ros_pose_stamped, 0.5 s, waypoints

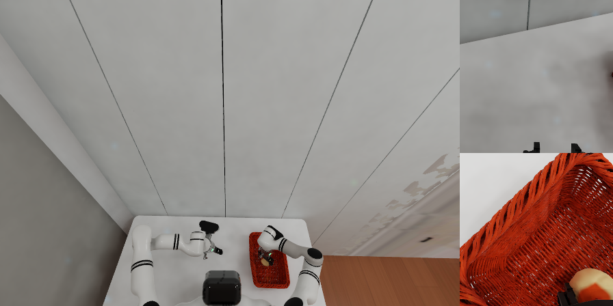R 303 -235 39, -3 -11 -99, -70 -71 10, 50. L 320 49 144, 16 -15 -98, -34 -94 8, 45. Camera -59 -17 1320, 69 -1 -73, -1 -100 1
right_pose: {position: {x: 0.3033, y: -0.2352, z: 0.0388}, orientation: {x: 0.923, y: -0.380, z: 0.007, w: 0.056}}
right_gripper: {position: 0.0502}
left_pose: {position: {x: 0.3197, y: 0.0493, z: 0.1437}, orientation: {x: 0.979, y: -0.170, z: 0.093, w: 0.058}}
left_gripper: {position: 0.0445}

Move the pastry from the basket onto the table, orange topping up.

right_pose: {position: {x: 0.3032, y: -0.2361, z: 0.0578}, orientation: {x: 0.923, y: -0.380, z: 0.007, w: 0.055}}
right_gripper: {position: 0.0085}
left_pose: {position: {x: 0.3217, y: 0.0599, z: 0.1457}, orientation: {x: 0.976, y: -0.183, z: 0.097, w: 0.059}}
left_gripper: {position: 0.0450}
